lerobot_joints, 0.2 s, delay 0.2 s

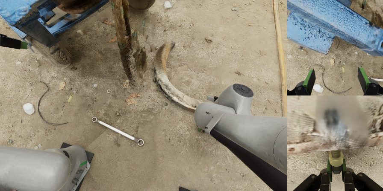R joints 5 10 1 -150 2 143 5, 354 -261 20, -27 -1 -96, 1 -100 0, 22. L joints 12 -50 24 -151 5 128 29, 348 521 391, 48 0 -88, 2 -100 1, 88. Camera 164 -6 838, 31 10 -95, 33 -95 0
{"right_j1.pos": 4.9, "right_j2.pos": 9.6, "right_j3.pos": 1.4, "right_j4.pos": -149.9, "right_j5.pos": 2.1, "right_j6.pos": 143.2, "right_j7.pos": 4.8, "right_grip.pos": 25, "left_j1.pos": 11.7, "left_j2.pos": -50.1, "left_j3.pos": 23.8, "left_j4.pos": -150.6, "left_j5.pos": 4.9, "left_j6.pos": 127.7, "left_j7.pos": 29.0, "left_grip.pos": 100}

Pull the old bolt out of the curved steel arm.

{"right_j1.pos": 5.2, "right_j2.pos": 8.3, "right_j3.pos": 1.5, "right_j4.pos": -151.3, "right_j5.pos": 2.1, "right_j6.pos": 143.3, "right_j7.pos": 5.4, "right_grip.pos": 0, "left_j1.pos": 11.7, "left_j2.pos": -50.1, "left_j3.pos": 23.8, "left_j4.pos": -150.6, "left_j5.pos": 4.9, "left_j6.pos": 127.7, "left_j7.pos": 29.0, "left_grip.pos": 100}
